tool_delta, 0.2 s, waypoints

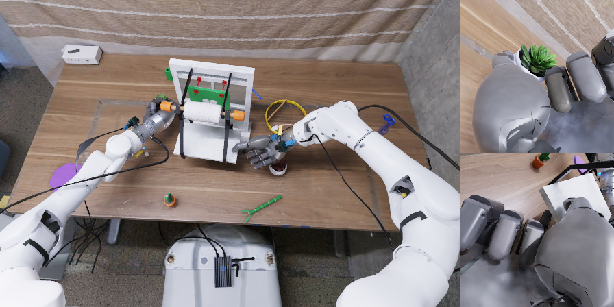R 11 816 415, -97 6 -24, -7 -100 3, 24, tips -35 -148 232, -31 -177 232, -14 -149 135, 6 -152 126, 27 -155 120. L -266 879 660, -29 12 95, 96 0 29, 59, tips -48 134 235, -50 203 235, -9 138 133, 10 140 129, 36 142 125. Camera 947, 0 89 45, 100 0 0

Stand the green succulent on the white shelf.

R500500500500500500503t500500500i500500500m500500500l500500500 L509501500500501499458t500500500
